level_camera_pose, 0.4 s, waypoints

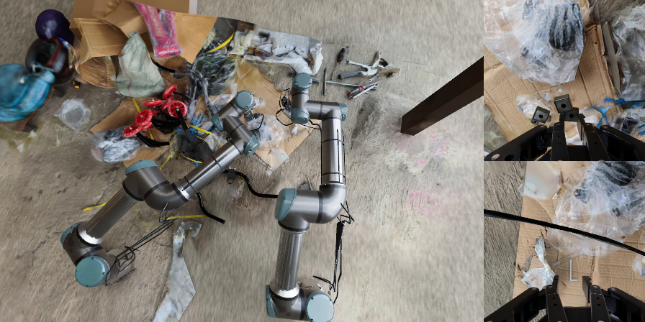R 251 1245 598, 4 100 4, -81 1 58, 41. L -4 1227 605, -5 94 32, -90 10 -42, 23. Camera 1344, 0 96 27, 100 0 0
R563811400504600504419501558041 L499807401495594532410510458023

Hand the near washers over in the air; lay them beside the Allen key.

R563811400503600504419501558041 L514793393506583556405522477000
